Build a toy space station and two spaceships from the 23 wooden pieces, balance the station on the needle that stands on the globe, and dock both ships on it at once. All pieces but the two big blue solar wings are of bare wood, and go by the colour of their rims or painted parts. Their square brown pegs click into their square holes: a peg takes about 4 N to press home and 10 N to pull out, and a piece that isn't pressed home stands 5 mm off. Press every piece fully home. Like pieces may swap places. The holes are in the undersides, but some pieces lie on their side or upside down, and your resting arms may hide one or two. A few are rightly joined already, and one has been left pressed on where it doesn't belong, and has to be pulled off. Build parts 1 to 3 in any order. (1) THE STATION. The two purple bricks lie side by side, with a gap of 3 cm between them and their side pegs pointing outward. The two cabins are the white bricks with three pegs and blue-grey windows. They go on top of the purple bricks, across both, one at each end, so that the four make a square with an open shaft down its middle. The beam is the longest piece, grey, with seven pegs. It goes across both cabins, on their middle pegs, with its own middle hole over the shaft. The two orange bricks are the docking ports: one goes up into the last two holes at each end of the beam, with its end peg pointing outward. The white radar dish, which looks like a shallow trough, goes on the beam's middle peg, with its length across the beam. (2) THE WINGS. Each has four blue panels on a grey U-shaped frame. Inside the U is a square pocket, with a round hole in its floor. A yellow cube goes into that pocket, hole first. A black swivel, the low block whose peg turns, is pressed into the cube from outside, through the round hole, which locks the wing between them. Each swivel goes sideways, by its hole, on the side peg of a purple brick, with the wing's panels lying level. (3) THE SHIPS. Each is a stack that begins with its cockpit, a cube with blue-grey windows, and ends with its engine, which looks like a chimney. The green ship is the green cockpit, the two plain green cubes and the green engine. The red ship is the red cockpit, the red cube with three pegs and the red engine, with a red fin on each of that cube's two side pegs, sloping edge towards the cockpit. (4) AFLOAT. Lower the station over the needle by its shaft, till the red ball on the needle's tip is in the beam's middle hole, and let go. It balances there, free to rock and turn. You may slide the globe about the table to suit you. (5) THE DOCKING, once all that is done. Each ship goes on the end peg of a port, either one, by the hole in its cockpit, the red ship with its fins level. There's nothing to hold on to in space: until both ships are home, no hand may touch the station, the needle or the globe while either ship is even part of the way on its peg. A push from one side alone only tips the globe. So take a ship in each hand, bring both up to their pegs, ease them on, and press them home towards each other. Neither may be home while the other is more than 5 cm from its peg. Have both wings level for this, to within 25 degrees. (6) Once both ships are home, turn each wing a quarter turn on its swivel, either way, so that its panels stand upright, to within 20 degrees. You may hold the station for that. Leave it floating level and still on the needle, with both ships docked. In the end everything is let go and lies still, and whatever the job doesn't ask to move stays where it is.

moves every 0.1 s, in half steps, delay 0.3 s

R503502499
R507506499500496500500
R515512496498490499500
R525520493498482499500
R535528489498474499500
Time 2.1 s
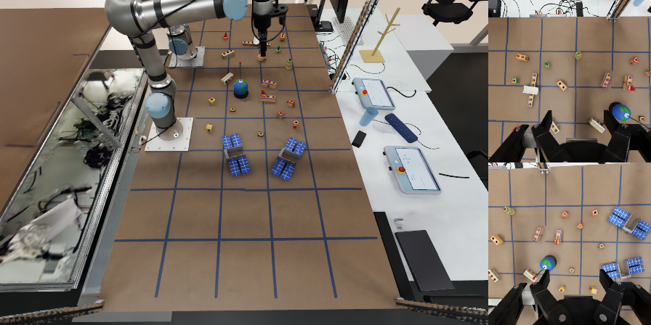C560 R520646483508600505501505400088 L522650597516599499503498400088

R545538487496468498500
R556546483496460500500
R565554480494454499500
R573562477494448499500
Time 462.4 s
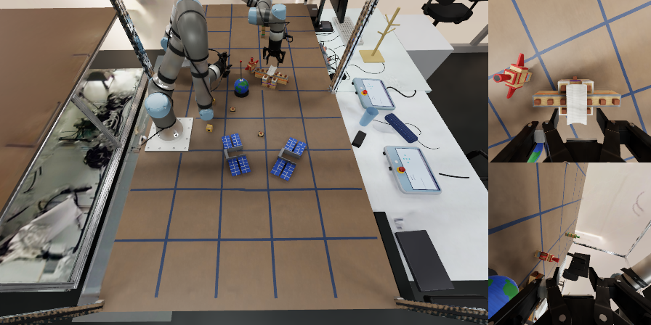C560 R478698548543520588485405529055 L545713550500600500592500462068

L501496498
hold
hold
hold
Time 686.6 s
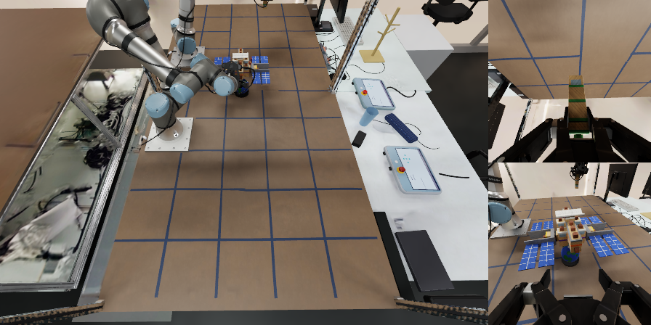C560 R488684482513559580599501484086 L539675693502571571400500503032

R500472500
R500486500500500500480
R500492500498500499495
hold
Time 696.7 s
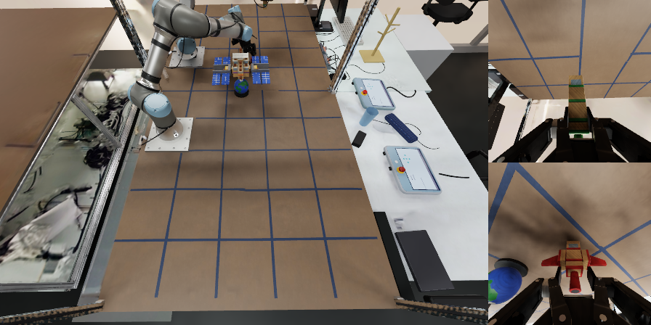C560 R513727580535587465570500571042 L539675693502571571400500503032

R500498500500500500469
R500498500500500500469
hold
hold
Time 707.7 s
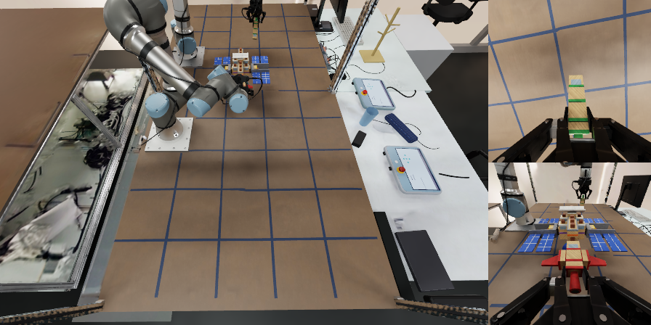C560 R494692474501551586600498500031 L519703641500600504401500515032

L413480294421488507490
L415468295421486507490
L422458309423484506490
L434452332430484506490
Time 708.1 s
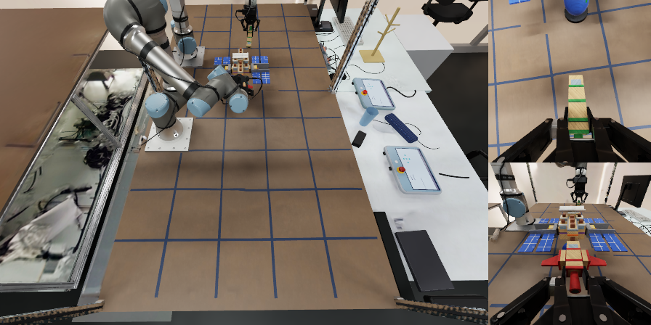C560 R494692474501551586600498500031 L509705617498596473401501513032

L446452359439484506490
L459456388452486505490
L471466422465488505490
L482478451478492501490
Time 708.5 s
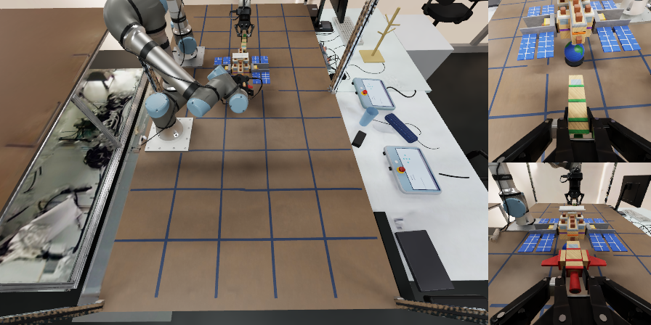C560 R494692474501551586600498500031 L499700593498582443400502506032

L490488472487496501490
L495494487493498501490
L497498492
L499498497
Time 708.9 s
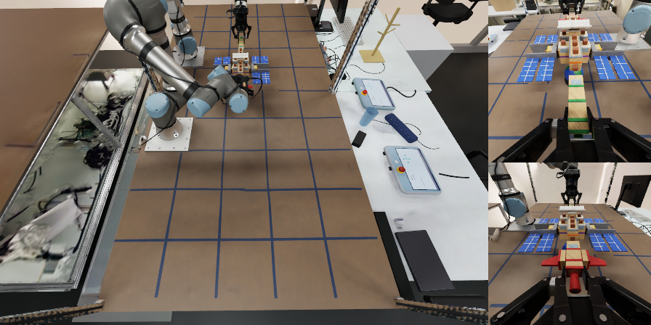C560 R494692474501551586600498500031 L495696583500572431400501501032

hold
hold
hold
hold
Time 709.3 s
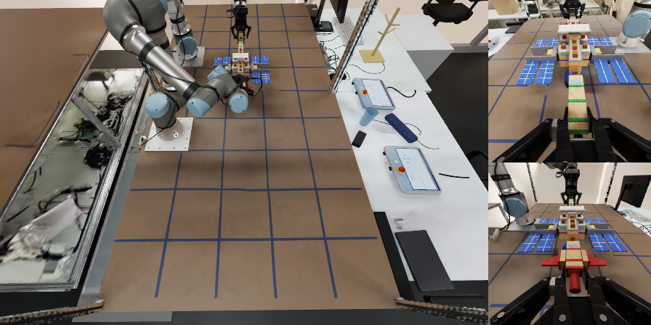C560 R494692474501551586600498500031 L495695581500570429400500500032

R499500502 L501500498
R500500504
R499502506 L500500496
R499502508 L501500494
R500502509 L501500494
R499502506 L501500494
R501500507 L501500494
R501500507 L499500493
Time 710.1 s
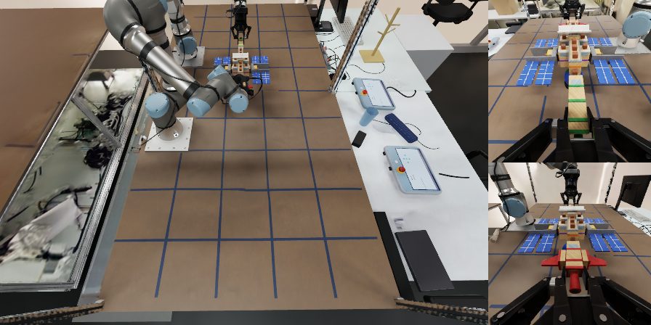C560 R494692474501551586600498500031 L495695581500570429400500500032

R500500509 L499500493
R500500509 L499500493
R500502509 L499500493
R499502506 L499500493
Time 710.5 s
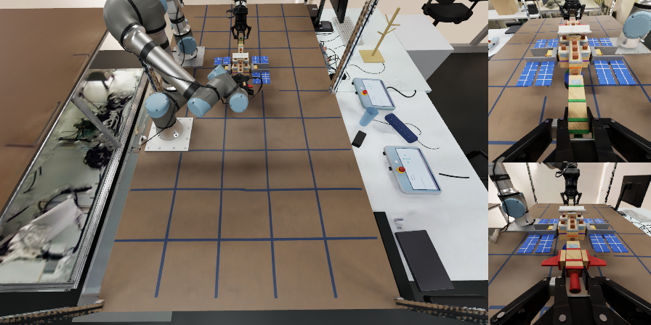C560 R494692475501551586600498500031 L495695580500570429400500500032

R499502506 L499500493
R499502506 L499500493
R500500509503500499490 L499500493
R500500509 L497500492
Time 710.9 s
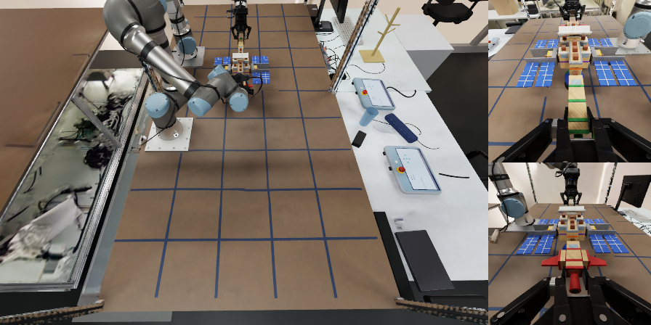C560 R494693476501551586600498500031 L495695579500570429400500500032

R500500509 L497500492
R499502508 L499502493498500499490
R499502506 L498502495
R498502504
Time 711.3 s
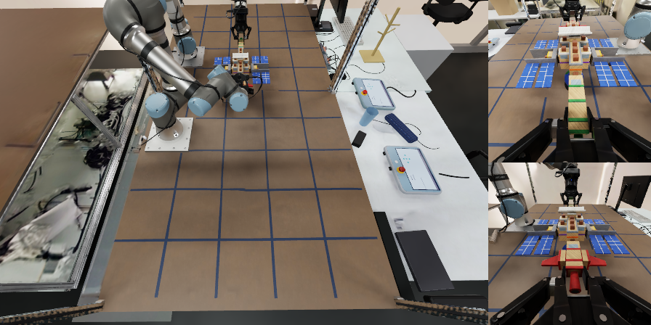C560 R494693477501551586600498500031 L495695579500570429400500500032

hold
hold
hold
hold
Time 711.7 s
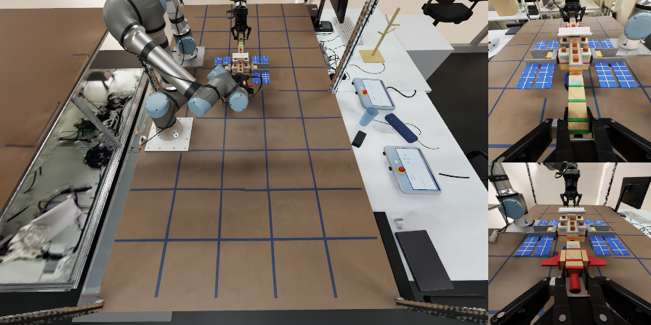C560 R494693478501550586600498500031 L495695578500570429400501500032

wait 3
R501500503 L500498500
L501498498
R502500505 L499498497
R500500504
R500500504 L500498496
L500498496
R500500504 L500500496
hold
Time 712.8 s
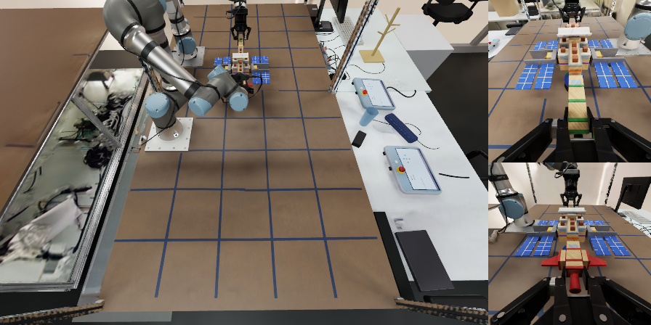C560 R494693478501550586600498500031 L495695578500570428400501500032

hold
L501502498
R499500502 L499502497
R499502502 L499504497
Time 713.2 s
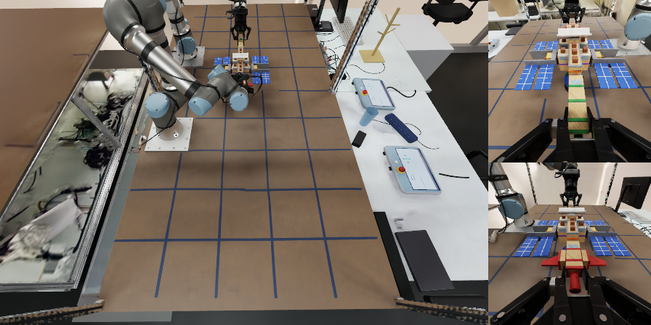C560 R494693479501550587600498500031 L495695577500570428400501500032

L499504497
R501502503 L499506497
L499506497
R501502503 L499506497
L499502497
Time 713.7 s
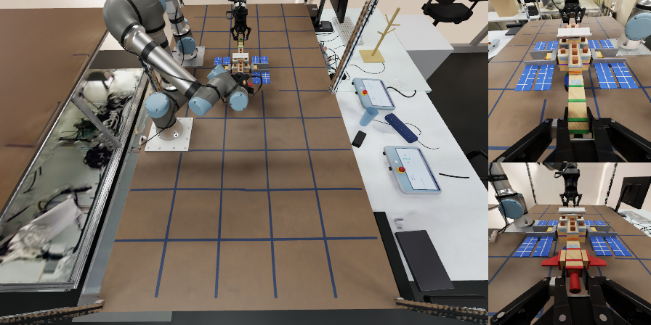C560 R494693479501550587600498500031 L495695577500570428400501500032

R498500504
L501500498
L501498498
R499498502
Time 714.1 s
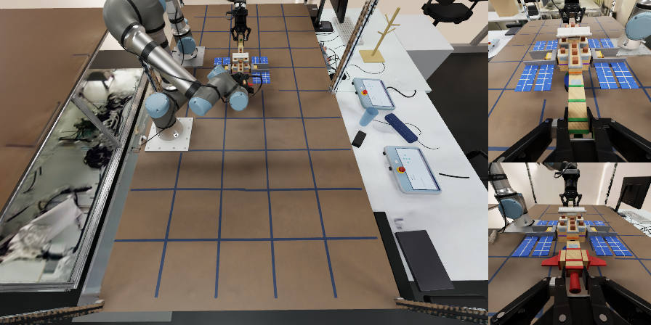C560 R494693479501550586600498500031 L495696576500570428400501500032

R501498503 L501498498
R500498504 L501498498
R500498504 L502498496
R500498504 L500498496
R500500504 L501500494
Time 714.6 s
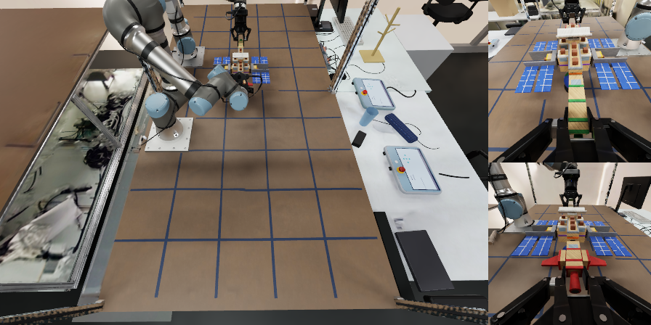C560 R494693480501550587600498500031 L494696576500570428400501500032

R500500504 L501500494
R499500506 L501500494
R499500506 L500500496
R499500506 L500500496
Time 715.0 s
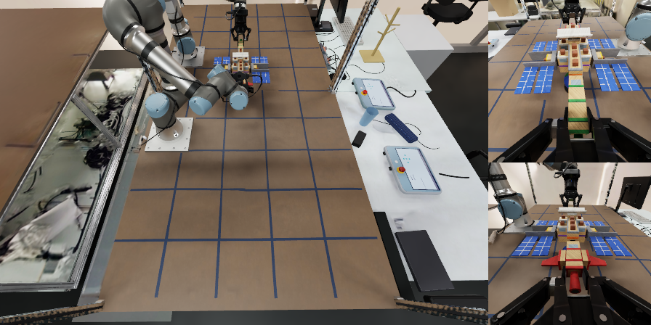C560 R494693480501550586600498500031 L495695576500570428400501500032

R500500500 L500500500
hold
R499500497 L499500502
R500500496 L500500504
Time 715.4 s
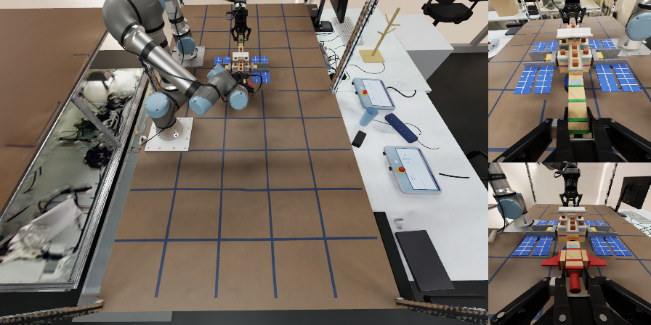C560 R494693480501551586600498500031 L495695575500570429400501500032

R501500494 L499500506
R501500494 L500500504
R501500494 L500500504
R502500496 L500500504
R502502496
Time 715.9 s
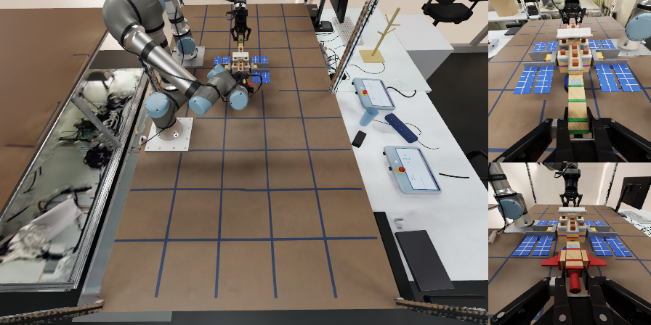C560 R494693480501550586600498500031 L495695576500570428400501500032

hold
hold
hold
hold
hold
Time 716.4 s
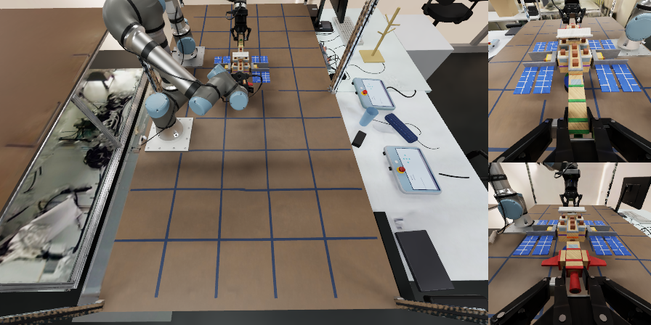C560 R494693480501550587600498500031 L495695576500570428400501500032

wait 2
R499498497 L501500498
L500500496
R500498496 L501500494
R498500495 L501500494
R499500493 L499500493
R498500495 L499500493
R499500493 L499500493
R499500493 L500500491
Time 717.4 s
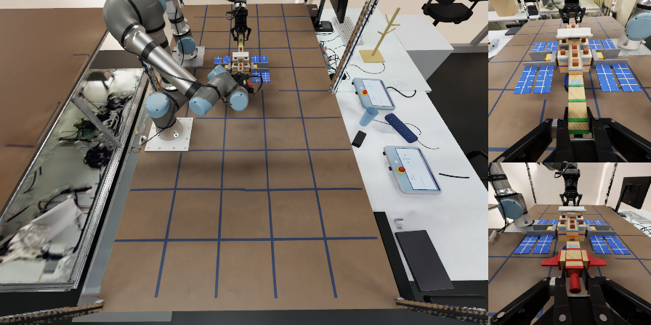C560 R494693479501550586600498500031 L495695576500570428400501500032

R501500494 L499500493
R501500494 L500500491
R501500494 L499502493
R498500495 L499502493
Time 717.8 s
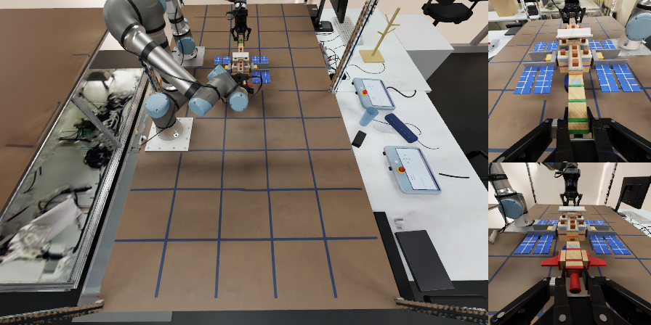C560 R494693478501550586600498500031 L495695575500570429400501500032

R499500497 L498502495
R499498497 L498502495
L497502497
L499500497
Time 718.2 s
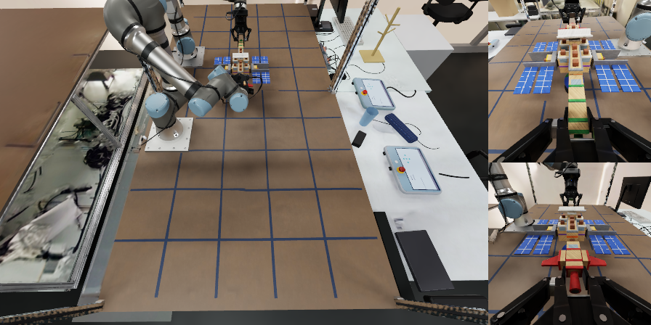C560 R494693478501550586600498500031 L495695575500570429400501501032

hold
hold
R499498502
R498498504
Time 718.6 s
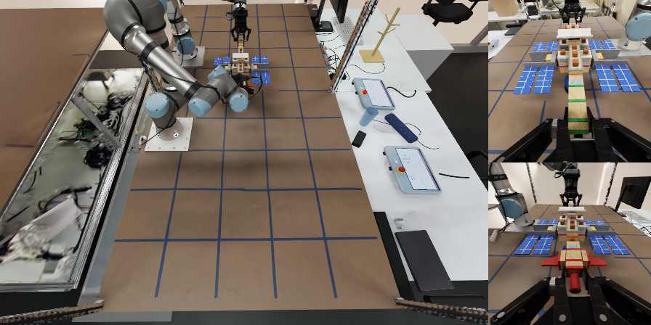C560 R494693477501550587600498500031 L495695574500570429400501500032

R498496504
R498494504
R498494506497500501490
R498492506
R498494504
R499496502
hold
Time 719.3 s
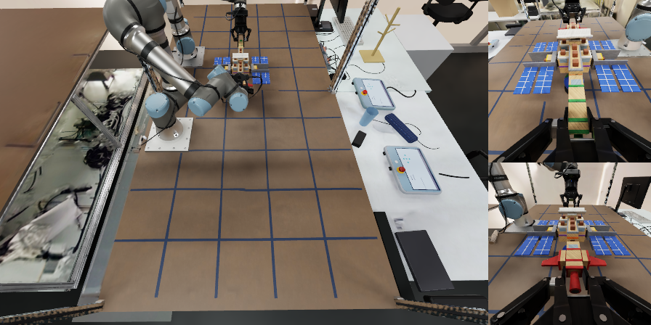C560 R494692478501550586600498500031 L495695574500570428400501500032

hold
hold
hold
hold
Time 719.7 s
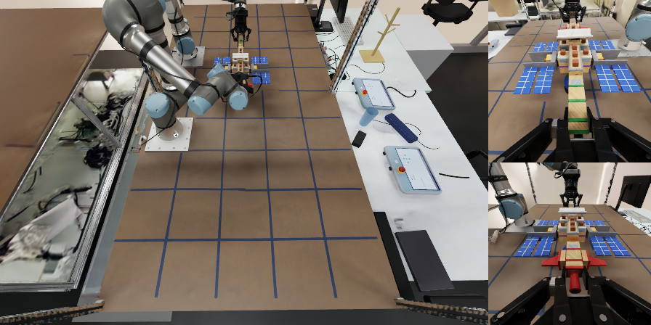C560 R494692478501551586600498500031 L495695574500570428400501500032

hold
R501500503
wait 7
R499502502
hold
hold
R498502504
R498502504
R498502504
R501502503
R501502503
hold
R501502503
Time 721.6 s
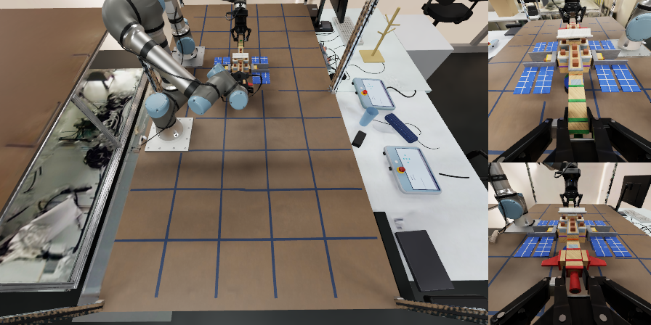C560 R494692479501551586600498500031 L495695574500570428400501500032

hold
R501504503
hold
hold
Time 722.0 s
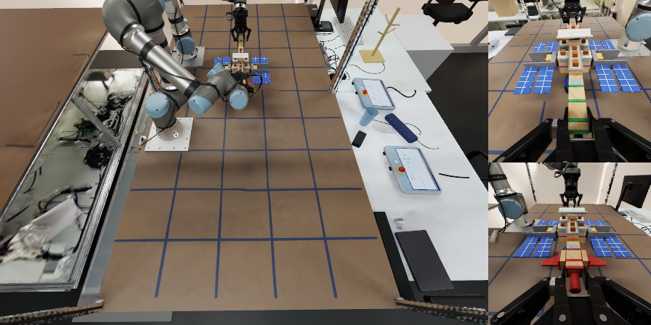C560 R494692479501551586600498500031 L495695574500570428400501500032

R499502502
hold
R499500502
R499500502
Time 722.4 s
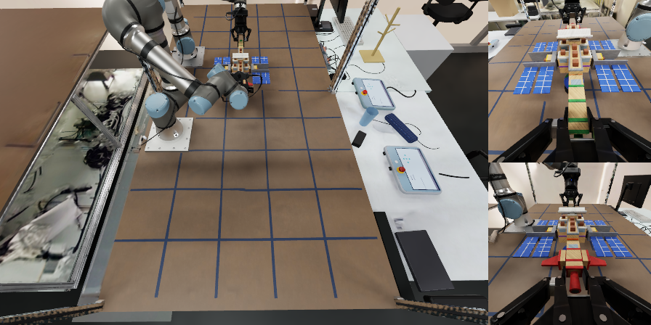C560 R494693479501551586600498500031 L495695574500570428400501500032

R501498503
R501498503
R500498504
R501498503
R501498503
R499498502
R498498504
R500498504
R499498506
R499498506
R500498504
R500498504
hold
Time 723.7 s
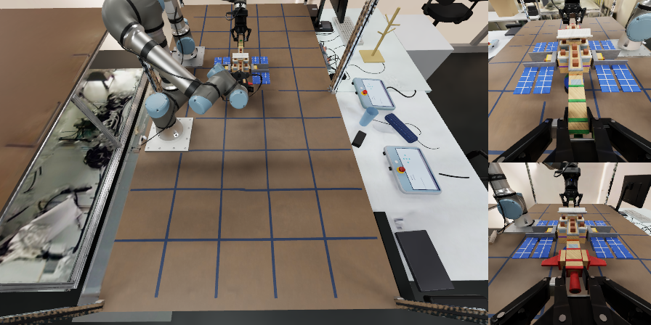C560 R494693481501551586600498500031 L495695574500570428400501500032

hold
R501500503
hold
R499500502
R499500502
hold
R499500502
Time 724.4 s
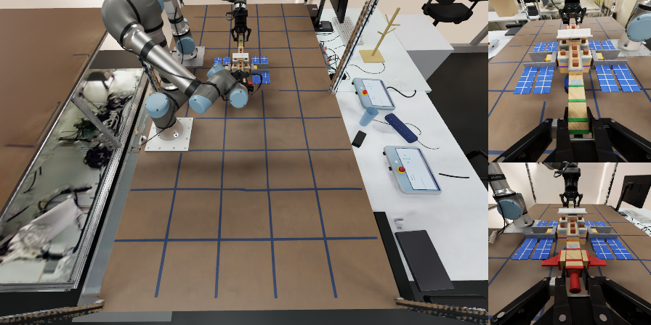C560 R494692481501551586600498500031 L495695574500570428400501500032

hold
hold
R501500503
R501500503
R501500503
R500500500
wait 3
L501500498500500500524
L501500498500500500524
L501500498500500500524
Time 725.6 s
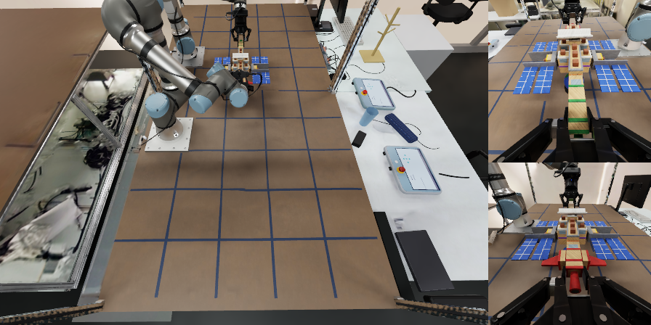C560 R494692482501551586600498500031 L495695574500570428400501500032

L499500497500500500524
L500500500500500500521
L500500500500500500506
hold
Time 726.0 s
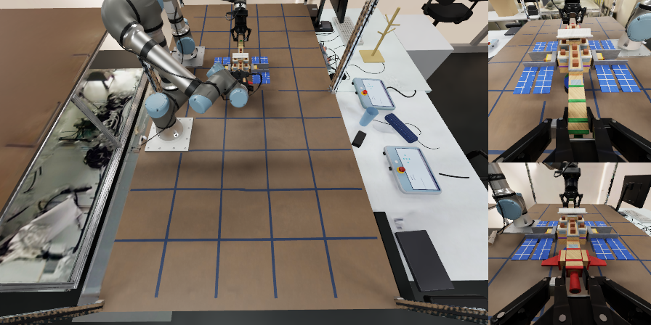C560 R494692482501551586600498500031 L495695574500570428400501500042

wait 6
L500476524
L500452550
L500426559
L500410561
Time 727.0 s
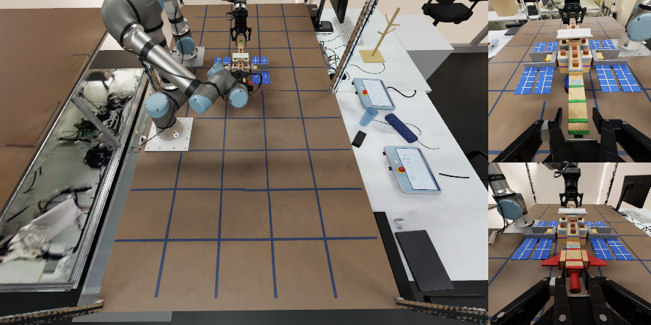C560 R494692482501551586600498500031 L495695574500570428400501500056

L500392546
L498382530
L499372517
L499368508
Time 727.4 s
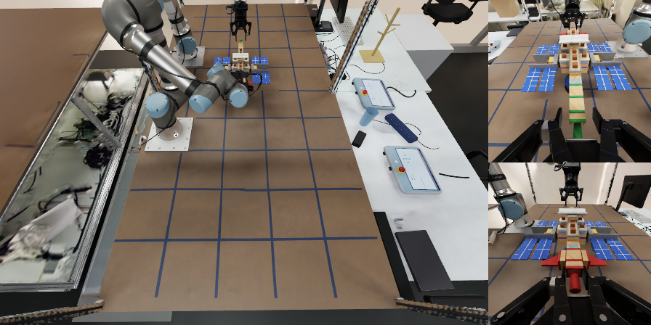C560 R494692482501551586600498500031 L495688580500570428400500500056

L498398504501500498460
L499428502501500498460
L499458502501500498460
L499478502
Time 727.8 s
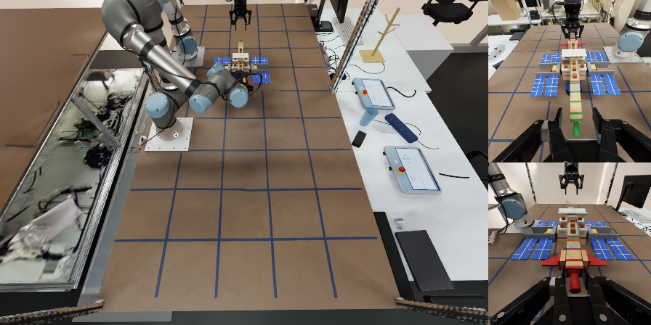C560 R494692482501551586600498500031 L495674583500570428400500500056

L499488502500500500460
L499494502500500500470
L500496500500500500484
L500498500500500500484
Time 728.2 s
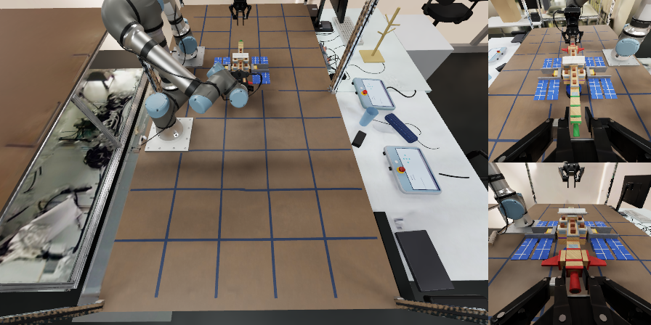C560 R494692482501551586600498500031 L495667583500570428400501500023

L500500500500500500492
hold
hold
hold
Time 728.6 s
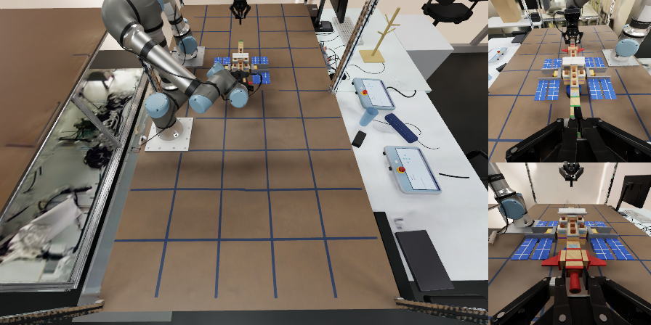C560 R494692482501551586600498500031 L495666583500570428400501500001

hold
L503502499502504496500
L505504498501508492500
L510506498502514486500
L513508495502520481500
L518510493502526475500
L524512491503532469500
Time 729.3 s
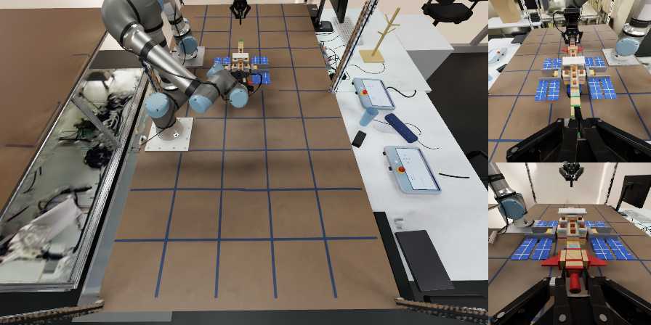C560 R494692482501551586600498500031 L495666583500570429400502502000

L526512490501538463500
L530514487501544457500
L532516486503550453500
L536518483503556449500
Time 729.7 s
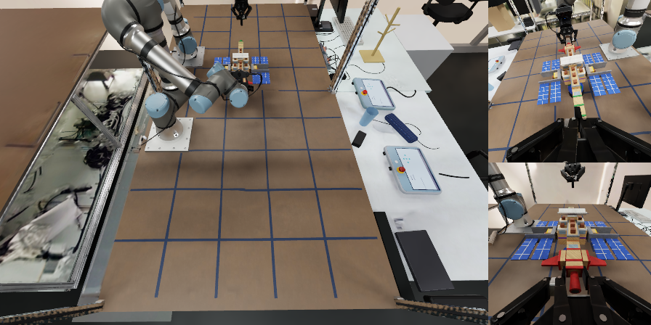C560 R494692482501551586600498500031 L497667582500571429401512512000

L539520480502560444500
L542522479504564441500
L543522475503566438500
L546524474503570434500
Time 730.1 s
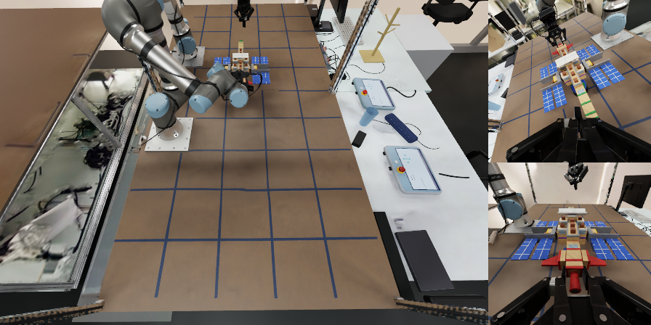C560 R494692482501551586600498500031 L501669581500571430410530531000

L547526472504574432500
L548528471503576429500
L547530466503578429500
L548530464503580427500
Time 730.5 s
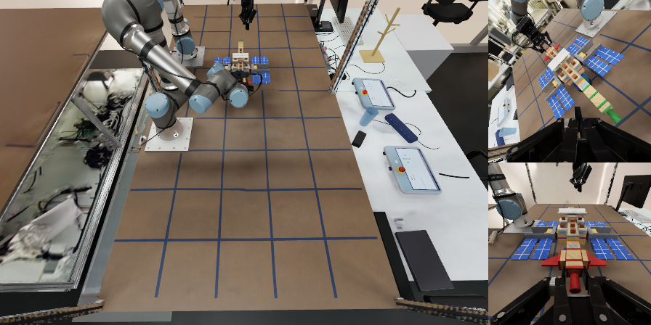C560 R494692482501551586600498500031 L506672578499572431432550554000

L549532462503582427500
L548532460502582425500
L546534459502582425500
L547534457501582426500
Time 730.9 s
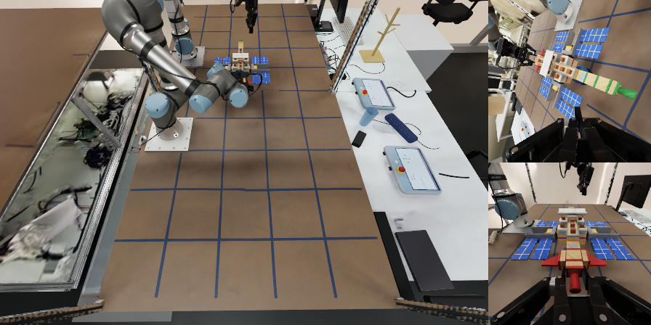C560 R494692482501551586600498500031 L511676574499574432470564571000

L546534455501582426500
L544536454503582427500
L542536453503580429500
L540536452502578431500
